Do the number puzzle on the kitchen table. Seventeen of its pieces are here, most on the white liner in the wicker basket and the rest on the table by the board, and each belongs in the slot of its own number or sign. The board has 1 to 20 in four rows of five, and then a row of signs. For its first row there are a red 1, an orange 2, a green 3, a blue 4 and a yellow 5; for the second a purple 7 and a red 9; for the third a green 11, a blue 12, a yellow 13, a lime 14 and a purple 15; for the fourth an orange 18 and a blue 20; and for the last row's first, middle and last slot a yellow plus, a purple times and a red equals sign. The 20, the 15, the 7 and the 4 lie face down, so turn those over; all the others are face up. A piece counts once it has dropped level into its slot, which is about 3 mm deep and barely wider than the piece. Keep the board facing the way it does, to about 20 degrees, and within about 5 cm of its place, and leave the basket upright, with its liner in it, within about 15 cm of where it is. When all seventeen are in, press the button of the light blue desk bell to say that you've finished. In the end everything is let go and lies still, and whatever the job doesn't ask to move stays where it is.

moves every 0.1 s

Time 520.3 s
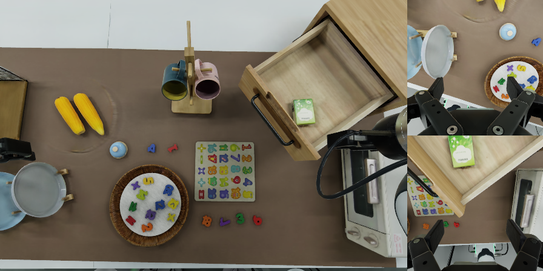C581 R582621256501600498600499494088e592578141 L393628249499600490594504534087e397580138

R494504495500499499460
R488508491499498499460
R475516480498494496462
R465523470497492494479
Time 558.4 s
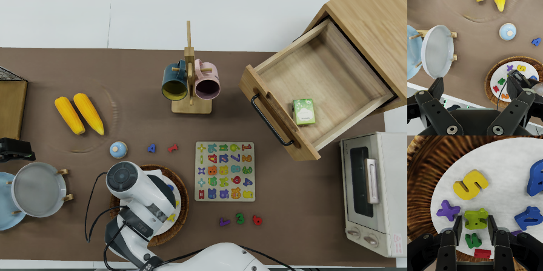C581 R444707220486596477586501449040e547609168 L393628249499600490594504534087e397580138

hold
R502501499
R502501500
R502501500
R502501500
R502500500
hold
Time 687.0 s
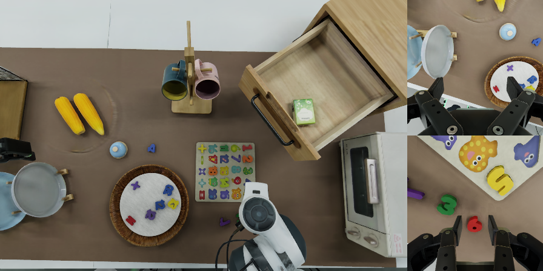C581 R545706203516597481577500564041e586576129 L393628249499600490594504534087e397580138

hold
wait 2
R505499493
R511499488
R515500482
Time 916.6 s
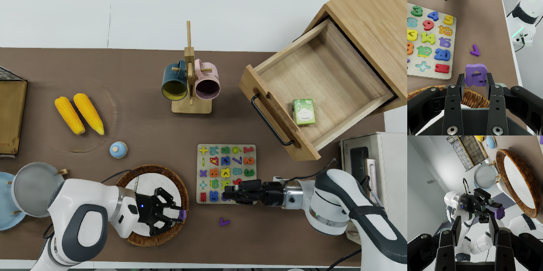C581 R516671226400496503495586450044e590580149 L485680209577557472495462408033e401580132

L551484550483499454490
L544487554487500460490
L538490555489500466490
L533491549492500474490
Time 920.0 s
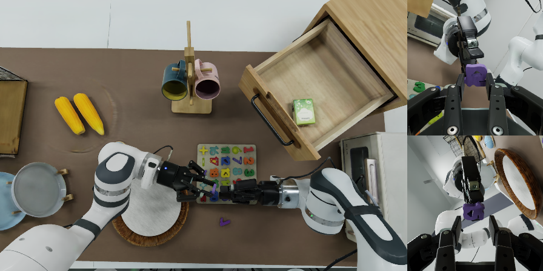C581 R512671226400498502497587450044e589580149 L509674229594504467472453416033e411592168

R488503507
R489504508
R490504508
R491505508
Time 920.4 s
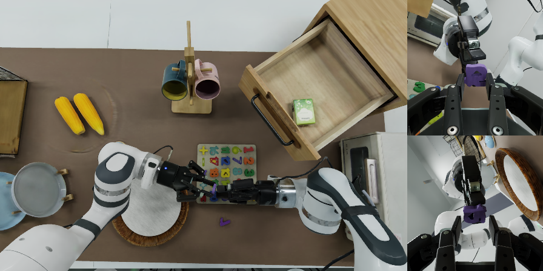C581 R510671226400498502497587450044e589580149 L509674229594504467472453416033e411592168

R492505507
R494506507
R495506507
R495506507
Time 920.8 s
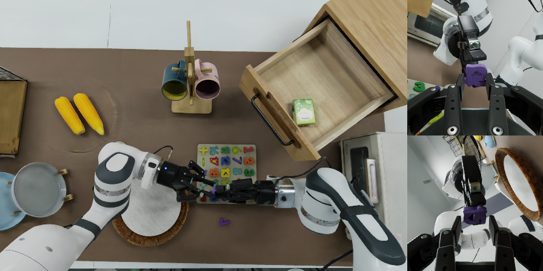C581 R510671227400498502497587450044e588580149 L509674228594504467472453416033e411592168

R495505507
R496505506
R498504504
R499502502
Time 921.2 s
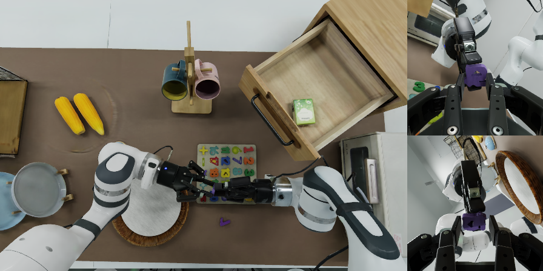C581 R508672228400497503496586449044e587581151 L509674228594504467472453416033e411592168

hold
hold
R501498499
R502498499
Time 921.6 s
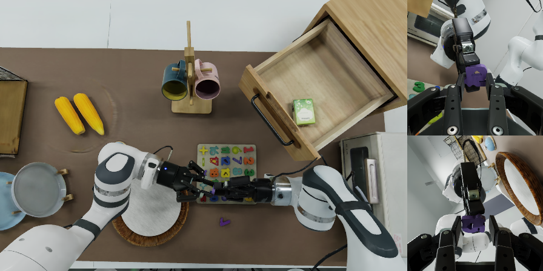C581 R508673228400497503496586449044e587581151 L509674228594504467472453416033e411591168

R502498499
R501498499
R501498499
R501498498
R501498498
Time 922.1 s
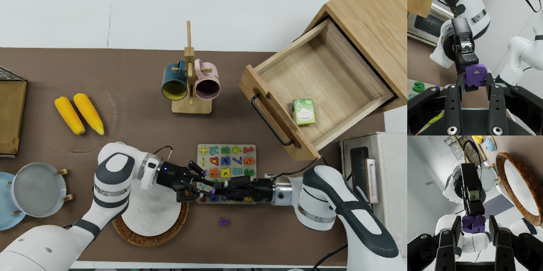C581 R509673229400498504496586450044e587581151 L509674228594504467472453416033e411591167

R500498498499500500460
R500498498499500500460
R500498498499500500460
R500499497499499500468
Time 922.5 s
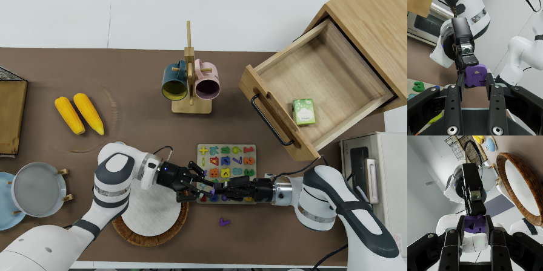C581 R509672229400497504496586450033e587581151 L509674228594504467472453416033e411591167

R500499497499499500468
R500499497499499500468
R500499497
R500499497
R500500497
R500500497
R500500497
R500500497
R500500497 L500500501500500501514
R500500497 L500500501500500501509
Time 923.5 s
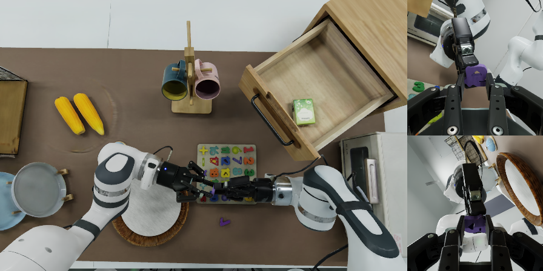C581 R508672229400497504496586449033e587581151 L509674228594504467472453416035e411591167

R500500497 L500500501501500501509
hold
R502501502
R502500502 L500503501
